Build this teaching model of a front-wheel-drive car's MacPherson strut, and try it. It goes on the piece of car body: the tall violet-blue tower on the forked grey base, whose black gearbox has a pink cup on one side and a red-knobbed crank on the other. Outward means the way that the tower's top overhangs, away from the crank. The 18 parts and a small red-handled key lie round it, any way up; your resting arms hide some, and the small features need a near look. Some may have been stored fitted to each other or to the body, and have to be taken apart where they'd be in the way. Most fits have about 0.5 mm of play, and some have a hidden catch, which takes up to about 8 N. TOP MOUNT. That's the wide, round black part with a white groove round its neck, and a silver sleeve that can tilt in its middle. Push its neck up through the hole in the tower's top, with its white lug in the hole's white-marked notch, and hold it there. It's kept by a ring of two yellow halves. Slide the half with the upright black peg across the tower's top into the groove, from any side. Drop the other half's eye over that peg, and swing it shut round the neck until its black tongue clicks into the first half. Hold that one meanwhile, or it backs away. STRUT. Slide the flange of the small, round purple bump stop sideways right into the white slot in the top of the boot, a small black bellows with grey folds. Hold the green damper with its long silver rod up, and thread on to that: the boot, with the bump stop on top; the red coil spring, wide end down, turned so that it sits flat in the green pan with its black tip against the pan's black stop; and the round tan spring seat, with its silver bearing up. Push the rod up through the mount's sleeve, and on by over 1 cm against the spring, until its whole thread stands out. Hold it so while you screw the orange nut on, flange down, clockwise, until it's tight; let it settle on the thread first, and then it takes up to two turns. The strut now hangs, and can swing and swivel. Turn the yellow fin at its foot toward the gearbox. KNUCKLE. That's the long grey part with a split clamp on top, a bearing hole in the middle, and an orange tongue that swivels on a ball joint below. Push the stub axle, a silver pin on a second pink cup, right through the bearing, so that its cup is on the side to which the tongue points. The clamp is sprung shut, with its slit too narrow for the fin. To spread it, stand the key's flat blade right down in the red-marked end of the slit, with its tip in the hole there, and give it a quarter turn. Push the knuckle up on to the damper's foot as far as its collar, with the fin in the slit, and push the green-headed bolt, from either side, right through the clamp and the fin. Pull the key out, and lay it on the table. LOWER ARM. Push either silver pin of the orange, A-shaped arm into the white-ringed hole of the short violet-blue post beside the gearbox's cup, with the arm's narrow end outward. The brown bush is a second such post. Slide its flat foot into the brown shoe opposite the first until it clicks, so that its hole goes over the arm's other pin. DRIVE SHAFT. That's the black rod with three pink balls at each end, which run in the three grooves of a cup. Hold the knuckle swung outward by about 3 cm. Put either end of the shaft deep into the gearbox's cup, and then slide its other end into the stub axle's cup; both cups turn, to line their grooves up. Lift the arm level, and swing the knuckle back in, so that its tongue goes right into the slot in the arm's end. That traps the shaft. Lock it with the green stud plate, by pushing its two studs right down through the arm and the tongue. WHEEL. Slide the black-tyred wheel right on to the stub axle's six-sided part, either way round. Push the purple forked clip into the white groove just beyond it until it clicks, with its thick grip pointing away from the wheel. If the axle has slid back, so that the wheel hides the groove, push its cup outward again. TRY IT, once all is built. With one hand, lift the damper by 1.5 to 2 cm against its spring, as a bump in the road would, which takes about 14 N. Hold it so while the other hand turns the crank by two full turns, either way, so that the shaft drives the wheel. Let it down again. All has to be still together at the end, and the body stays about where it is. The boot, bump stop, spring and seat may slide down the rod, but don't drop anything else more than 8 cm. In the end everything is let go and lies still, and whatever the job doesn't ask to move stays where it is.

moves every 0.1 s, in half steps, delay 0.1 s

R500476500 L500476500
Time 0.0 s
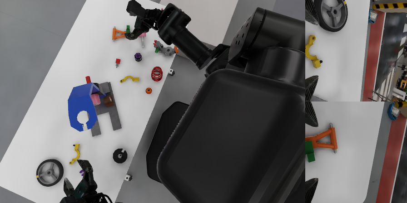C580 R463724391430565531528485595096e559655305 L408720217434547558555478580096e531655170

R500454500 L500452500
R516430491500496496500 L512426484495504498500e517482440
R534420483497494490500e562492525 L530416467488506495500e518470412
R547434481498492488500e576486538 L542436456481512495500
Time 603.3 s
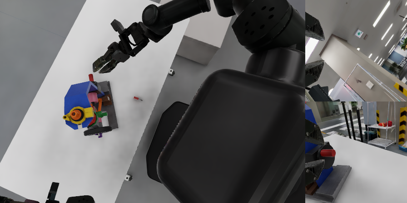C580 R436705319424548457549587511031e555625351 L362662197411468532455551427042e477636152

L587542607465536508500e508502493
L593548597467536507500e508502493
L598552590470536508500e509502495
L601554579472534507500e507504496
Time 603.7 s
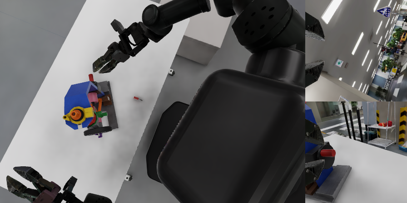C580 R436705319424548457549587511031e555625351 L381670220426473562432529432042e478636152

L604554572474534507500e507502496
L606554560478532505500e507502496
L606554551480530504500e507502496
L604554543480530504500e507502496
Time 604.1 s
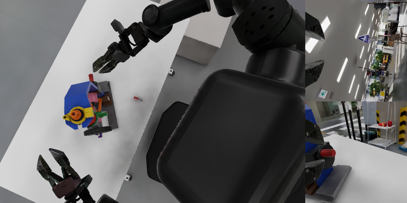C580 R436705319424548457549587511031e555625351 L403680236446482582416514448042e479637151

L598550532482528505500e505502497
L591546523486526503500e505502497
L586542519488524502500e505500497
L578538516488520502500e504500495
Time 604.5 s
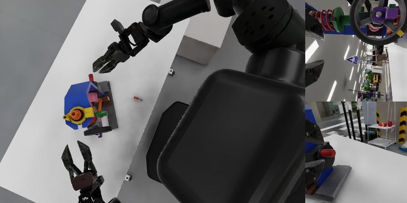C580 R436705319424548457549587511031e555625351 L424689243465491593406505465042e480637150

L569532512489518501500e504500495
L556526506491514500500e503500496
L544522501494510501500e502500499
L532516500496508500500e503502501
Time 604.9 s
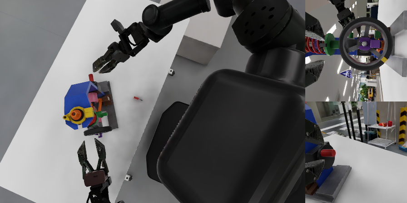C580 R436705319424548457549587511031e555625351 L437695246477497597403501477042e481637150

L519510501e500500500
L506504499e500500500
hold
hold
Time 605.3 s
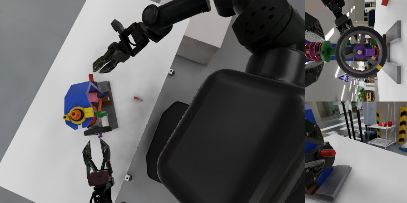C580 R436705319424548457549587511031e555625351 L441697246480499598402501480042e481637150

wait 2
L495500519
L492500532
L494496535
L497498520
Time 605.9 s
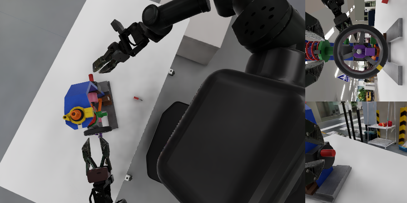C580 R436705319424548457549587511031e555625351 L440697249479499598402501479042e480638151

L498498517
L496500518
L496498518
L498498517
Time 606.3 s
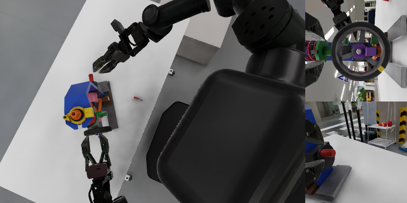C580 R436705319424548457549587511031e555625351 L439697253479499598402501479042e480638153

L498500517
L498498517
L497500515
L499500510
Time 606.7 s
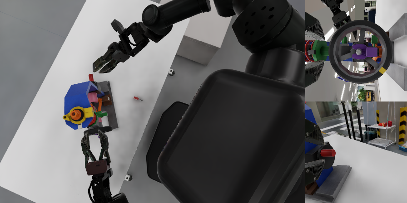C580 R436705319424548457549587511031e555625351 L438697256479499598402501479042e479639154

L500500504
hold
hold
R490508494 L496500514
R480518488 L493500529
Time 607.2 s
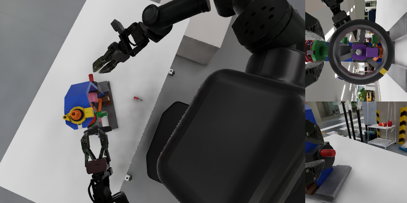C580 R436705319424548457549587511031e555625351 L438697257479498598402501479042e479639155

R484514488 L495496524
R487510489 L496498521
R484512493500498500500 L494500522
R484512488 L495498524
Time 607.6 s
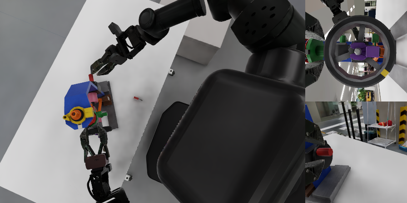C580 R432708317424548457549587511031e551627349 L437697262479499598402501479042e478639157

R484508493 L495498519
R489508492 L497500515
R493506495 L498500513
R493506495 L498500513
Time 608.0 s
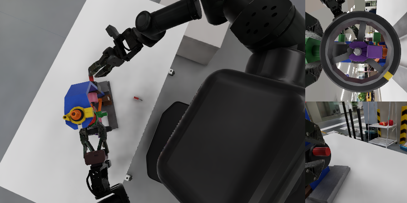C580 R430710315424548457549587511031e548629347 L436697265479499598402501479042e477640160

R490508494 L496500514
R492506493 L496500514
R495502496 L498500508
hold
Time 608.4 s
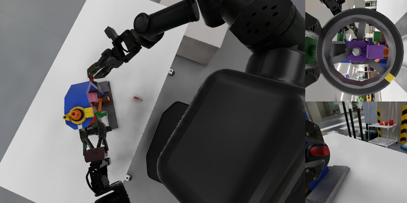C580 R428711314424548457549587511031e546630346 L436697268479499598402501479042e477640161

R500500500500498500481 L500500500497502499460
R502502499500498500481 L500500500497502499460
R500500500501500502485 L499498498500500500466
R502502499500500500493 L502500499500500500474
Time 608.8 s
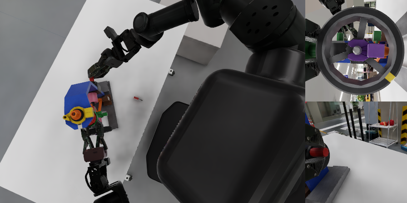C580 R428711314424548456548587511020e546630346 L436697268480499598402501480025e476640161

R502502499502500499493 L500500500500500500474
R502502499502500499493 L500500500500500500474
hold
hold
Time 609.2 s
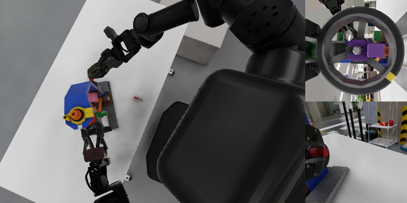C580 R427711314424548457548587512020e546630346 L436697268480499598402501480025e476640161

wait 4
L500498500
L500496500
L500494500
L500490500
L500488500
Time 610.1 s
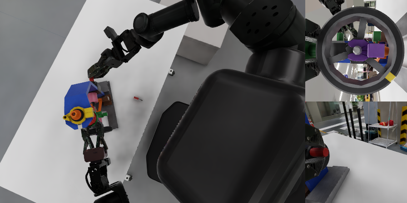C580 R428711314424548457548587512020e546630346 L436697268480500598402501480026e476639160

L500486500
L498482501
L499480503
L497478504
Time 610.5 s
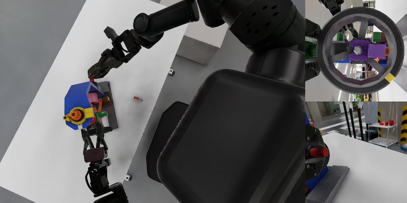C580 R428711314424549457548587512020e546630346 L436696267480501598402501480026e476638158

L497476504
L497474504
L497474504
L497476504
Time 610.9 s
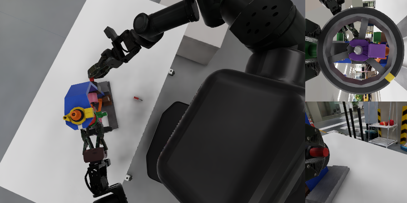C580 R428711314424549457548587512020e546630346 L436695267480502598402501480026e475637157

L497478504
L497478504
L497480504
L497482504
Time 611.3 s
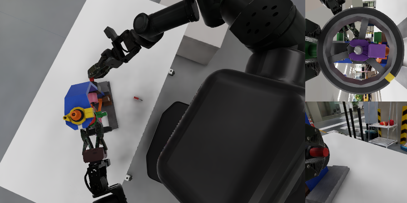C580 R428711314424549457548587512020e546630346 L436694267480502598402501480026e475637157

L497482504
L497482504
L497482504
L497486504
L497490504
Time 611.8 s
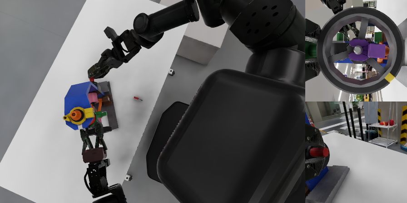C580 R428711314424548457548587512020e546630346 L436693267480501598402501480026e474636156

L499492503
L499494503
L499496503
hold
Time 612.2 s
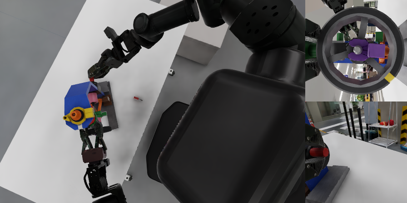C580 R428711314424548457548587512020e546630346 L436692267480500598402501480026e474636156

hold
R496496500
R493494499
R479490496
R469490494
R467498493
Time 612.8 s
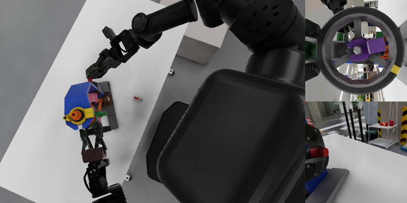C580 R425710313424548457548587512020e544630345 L436692268480500598402501480026e474636156

R471506493
R474514494
R476520495
R483526498
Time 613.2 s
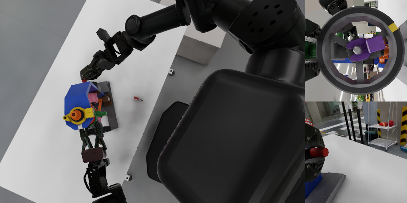C580 R419711312424548457548587511020e538631342 L436692268480500598402501480026e474636156

R487530498
R496532500
R503534501
R511532503
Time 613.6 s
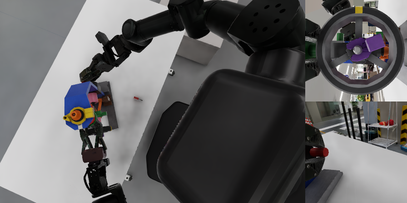C580 R417717312424548457548587512020e532633338 L436692268480500598402501480026e474636156

R516528505
R522522506
R527520508
R534514508
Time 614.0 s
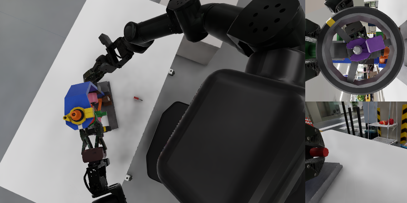C580 R420722312424548457548587512020e532634336 L436692268480500598402501480026e474636156

R537508509
R534498508
R533490507
R529482507
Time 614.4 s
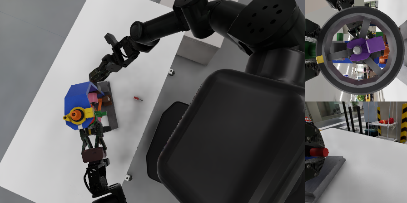C580 R426722314424548457548587512020e537634339 L436692268480500598402501480026e474636156

R524478507
R516472505
R511470503
R503468501
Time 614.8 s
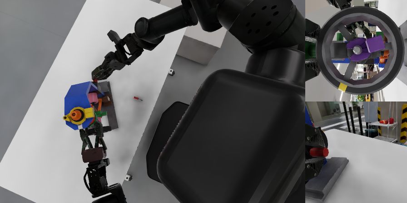C580 R430718315424549457549587512020e544632344 L436692268480500598402501480026e474636156

R496466500
R487468498e508500502
R479472496e501504497
R472478495
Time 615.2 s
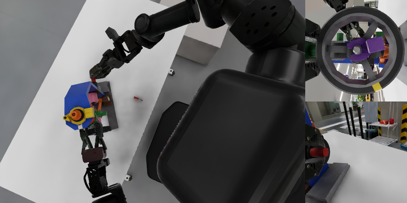C580 R429712314424549457549586512020e546631345 L436692268480500598402501480026e474636156

R467482493
R466492492
R469502494
R474512494
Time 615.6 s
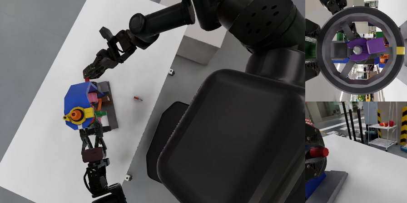C580 R422709313424548457548587512020e542631343 L436692268480500598402501480026e474636156

R476518495
R482526496
R485530497
R493534499
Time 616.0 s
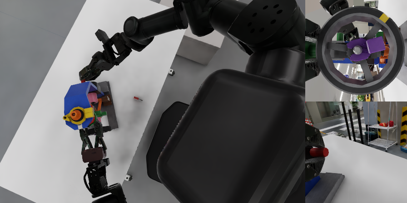C580 R417713312424548457548587511020e536633340 L436692268480500598402501480026e474636156

R501534502
R511534503
R516534505
R524530507
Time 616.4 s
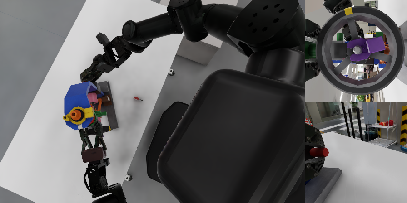C580 R417719312423548457548587511020e532634336 L436692268480500598402501480026e474636156

R529524507
R532516508
R534510508
R534500508
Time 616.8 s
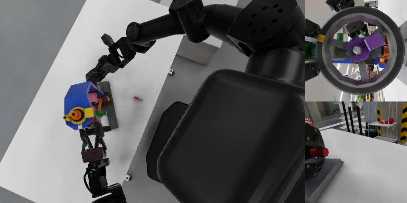C580 R422723313424548457548587512020e534635336 L436692268480500598402501480026e474636156

R536494507
R532486508
R528480505
R521474504
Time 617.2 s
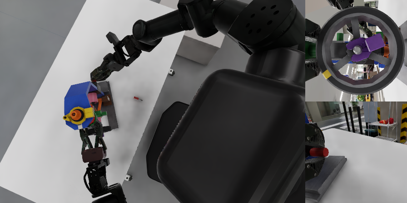C580 R428721314424548457548587512020e541634340 L436692268480500598402501480026e474636156

R515472503
R507470501
R502470499
R492472498e511500503
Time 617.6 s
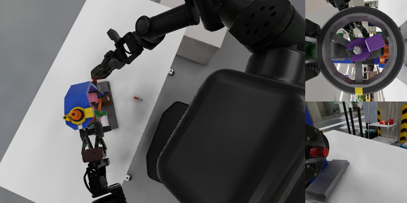C580 R430715315424548457548587512020e546632344 L436692268480500598402501480026e474636156

R486472496e503502498
R479476496
R474480494
R478486494
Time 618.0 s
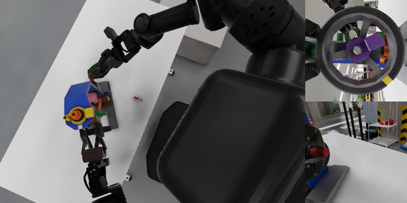C580 R427711314424549457549587512020e546632344 L436692268480500598402501480026e474636156

R482496496
R485500497
R485502497
R487504498
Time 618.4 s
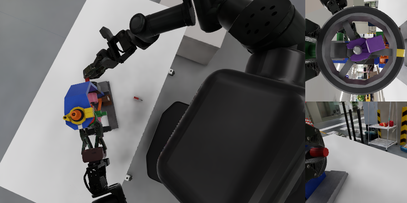C580 R423709313424548457548587512020e543632343 L436692268480500598402501480026e474636156

R492504498
R493504499
R492508498
R495506498
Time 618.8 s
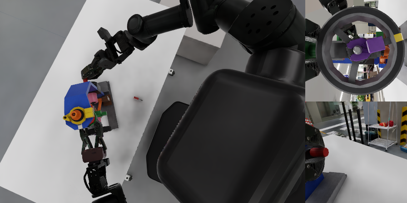C580 R421710312424548457548587511020e541633342 L436692268480500598402501480026e474636156

hold
hold
hold
hold
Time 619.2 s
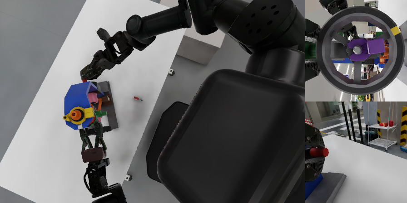C580 R420710312424548457548587511020e540633341 L436692268480500598402501480026e474636156

hold
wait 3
R501502502500500500514 L499502498
R501500502 L499504498
R498500501500500500514 L499508498
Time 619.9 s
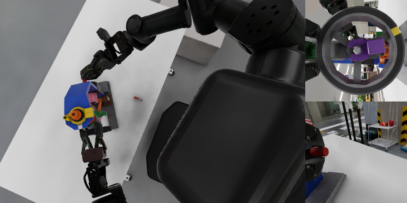C580 R420711312424548457548587512025e540633341 L436692268480500598402501480026e474637157

R497496502500500500508 L500510500
R505492504 L500512500
R510486506 L499512498
R526480518 L499512498
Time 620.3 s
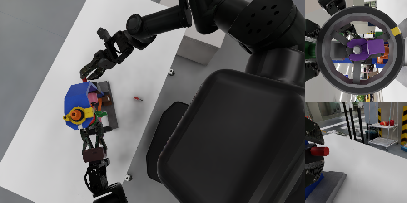C580 R421710313424549456549586513035e541632342 L436694268480500598402501480026e475638158

R534474524 L499512498
R526482522 L499510498
R522486515 L499508498
R521484513 L499506498
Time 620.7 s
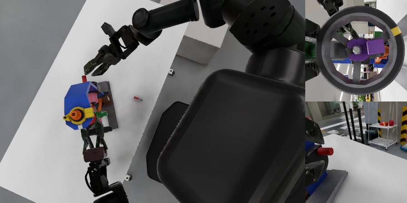C580 R427706316424549456549586513036e547630346 L436696268480499598402501480026e476639160

R520486516 L499506498
R517488514 L499506498
R511490508 L499504498
R508492510
